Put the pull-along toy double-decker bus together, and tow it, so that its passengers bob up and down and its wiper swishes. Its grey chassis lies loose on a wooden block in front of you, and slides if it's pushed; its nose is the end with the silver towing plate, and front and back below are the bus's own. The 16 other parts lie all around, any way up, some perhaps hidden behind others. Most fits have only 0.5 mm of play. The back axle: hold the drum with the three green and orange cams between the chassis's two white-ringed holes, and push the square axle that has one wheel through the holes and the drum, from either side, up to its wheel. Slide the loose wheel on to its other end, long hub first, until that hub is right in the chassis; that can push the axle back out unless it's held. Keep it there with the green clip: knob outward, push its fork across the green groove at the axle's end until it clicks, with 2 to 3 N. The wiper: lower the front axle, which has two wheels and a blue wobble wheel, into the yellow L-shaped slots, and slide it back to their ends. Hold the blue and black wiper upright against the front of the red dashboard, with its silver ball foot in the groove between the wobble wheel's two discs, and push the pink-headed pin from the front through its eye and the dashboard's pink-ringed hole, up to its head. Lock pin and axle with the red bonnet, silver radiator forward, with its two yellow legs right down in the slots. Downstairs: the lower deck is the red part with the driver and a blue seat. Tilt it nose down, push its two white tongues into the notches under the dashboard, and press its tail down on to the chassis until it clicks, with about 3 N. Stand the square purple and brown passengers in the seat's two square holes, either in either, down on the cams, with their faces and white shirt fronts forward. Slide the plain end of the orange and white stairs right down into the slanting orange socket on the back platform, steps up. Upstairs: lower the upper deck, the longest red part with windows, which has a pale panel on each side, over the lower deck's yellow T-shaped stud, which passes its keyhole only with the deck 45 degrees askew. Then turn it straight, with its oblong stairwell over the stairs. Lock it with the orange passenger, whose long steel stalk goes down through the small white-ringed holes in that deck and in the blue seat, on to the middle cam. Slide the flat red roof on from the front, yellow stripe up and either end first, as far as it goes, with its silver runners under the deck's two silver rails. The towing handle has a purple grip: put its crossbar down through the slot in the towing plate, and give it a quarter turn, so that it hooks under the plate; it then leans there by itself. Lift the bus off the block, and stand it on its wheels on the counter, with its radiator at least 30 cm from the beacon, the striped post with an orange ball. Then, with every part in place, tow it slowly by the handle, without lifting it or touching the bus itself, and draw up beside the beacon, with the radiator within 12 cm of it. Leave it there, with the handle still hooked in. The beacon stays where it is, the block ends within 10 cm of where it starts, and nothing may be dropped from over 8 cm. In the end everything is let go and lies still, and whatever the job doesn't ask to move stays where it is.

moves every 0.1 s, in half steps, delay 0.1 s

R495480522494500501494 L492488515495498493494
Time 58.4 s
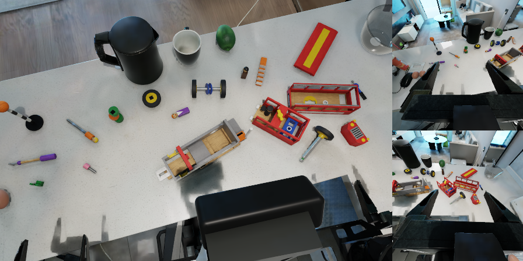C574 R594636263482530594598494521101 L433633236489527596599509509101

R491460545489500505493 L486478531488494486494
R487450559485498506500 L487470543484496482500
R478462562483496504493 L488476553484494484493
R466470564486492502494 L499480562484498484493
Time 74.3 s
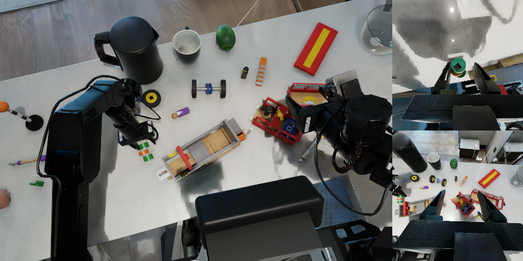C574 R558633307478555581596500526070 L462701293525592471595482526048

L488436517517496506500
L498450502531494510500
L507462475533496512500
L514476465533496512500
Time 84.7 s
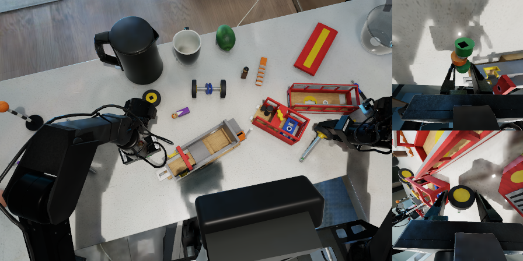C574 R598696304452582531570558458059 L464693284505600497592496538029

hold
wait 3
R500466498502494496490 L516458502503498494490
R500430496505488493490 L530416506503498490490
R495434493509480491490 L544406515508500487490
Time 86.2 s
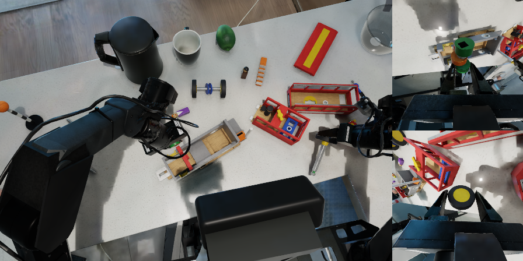C574 R594685296453586522587549492059 L489668289532595502586470541029

R493492487502486496490 L546494505503500488490
R493492489502488496490 L548496506502500486490
R492492487507480493490 L562494507502498480490
R488490482507476493490 L579494510505500478490
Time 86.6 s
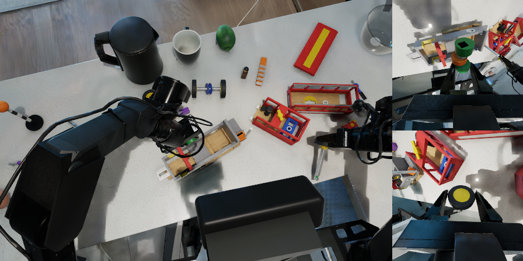C574 R592684293454587519589546504059 L500666290543590505581459542029

R486492480507476493490 L574514505502500480490
R488492482507476493490 L572532505500500480490
R488492482507476493490 L564544500500500482490
R488492484507476493490 L547562496497500488490
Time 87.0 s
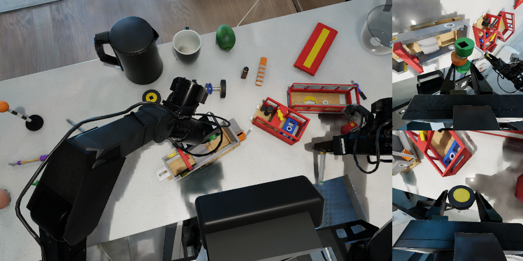C574 R590683289456589515589540522059 L515668293556582508573446541029

R488492484507476493490 L531574496497500492490
R488492484507476495490 L522580499497500492490
R486492482509470493490 L510554497
R483494478509466491490 L496526498
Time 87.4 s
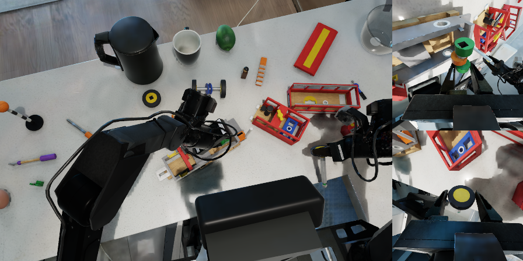C574 R588682286458590512585534540059 L522680292562578506570441541029

R481494478509464491490 L494504503
R481494478509462491490 L497498506
R480494480509462491490 L498500504
R480494481509464493490 L496502502
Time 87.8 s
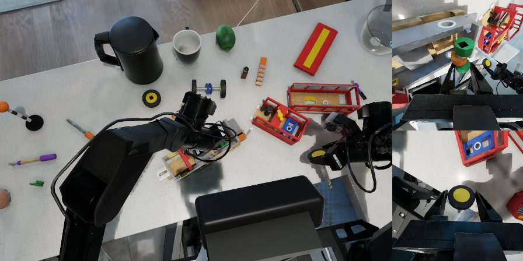C574 R585682282462592508574525563059 L522682291562578506570441542029

R480496483511464493490 L496502502
R480496485511462493490
R478496485511462493490
R478496485511462493490
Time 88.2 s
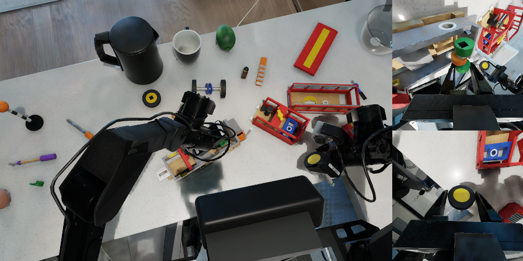C574 R582682279466594505556516581059 L522682292562578506569441542029

R478498483511462493490
R480498485511462493490
R480500485509462493490
R478500485509462493490
